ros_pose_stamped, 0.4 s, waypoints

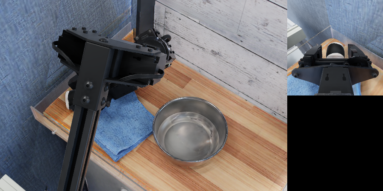R 242 210 29, -70 55 -45, 66 74 -13, 49. Camera 5 -126 612, 44 35 -83, 63 -78 0
pose: {position: {x: 0.2424, y: 0.2100, z: 0.0290}, orientation: {x: -0.337, y: -0.782, z: -0.136, w: 0.506}}
gripper: {position: 0.0488}

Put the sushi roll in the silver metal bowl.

pose: {position: {x: 0.2420, y: 0.2098, z: 0.0261}, orientation: {x: -0.343, y: -0.780, z: -0.135, w: 0.506}}
gripper: {position: 0.0122}
